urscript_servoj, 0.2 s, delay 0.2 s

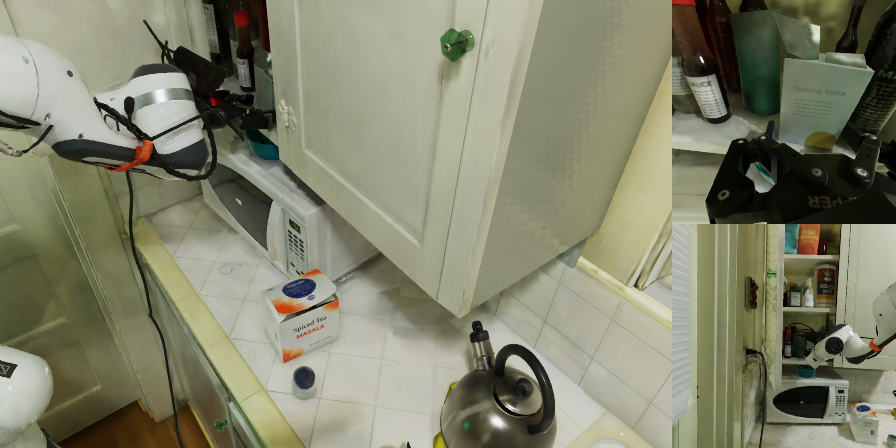R joints 21 -2 -23 -121 -121 159 -54, 700 -33 394, 90 -33 -28, -34 -94 1, 84. Camera -120 -636 944, 67 36 -65, 47 -88 0
servoj([0.3746, -0.0435, -0.4003, -2.1038, -2.1098, 2.7673, -0.9385])
rq_move(1)

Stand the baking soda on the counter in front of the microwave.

servoj([0.3718, 0.0123, -0.4086, -2.0452, -2.1051, 2.7982, -0.9248])
rq_move(0)
